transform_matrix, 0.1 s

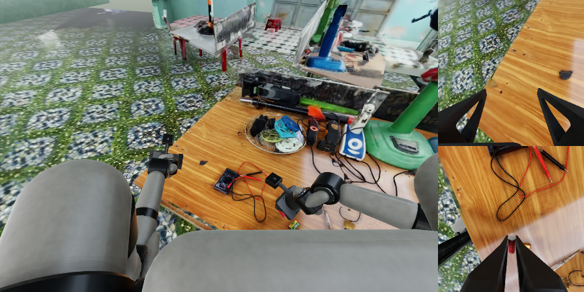R 351 -164 123, 25 21 -95, 67 -74 1, 12. L 587 287 121, 74 15 -66, 1 -98 -21, 89. Base. Camera 64 58 739, 70 -1 -72, -1 -100 0
right matrix: 0.698 0.672 0.249 0.351 0.638 -0.741 0.211 -0.164 0.326 0.012 -0.945 0.123; gripper: 0.012
left matrix: 0.675 0.007 0.738 0.587 -0.152 -0.977 0.148 0.287 0.722 -0.212 -0.659 0.121; gripper: 0.089
base: 0.000 0.000 0.000

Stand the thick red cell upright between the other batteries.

right matrix: 0.642 0.635 0.430 0.319 0.536 -0.772 0.341 -0.196 0.548 0.012 -0.836 0.119; gripper: 0.006
left matrix: 0.674 0.006 0.739 0.587 -0.152 -0.978 0.146 0.287 0.723 -0.211 -0.658 0.121
base: 0.000 0.000 -0.001
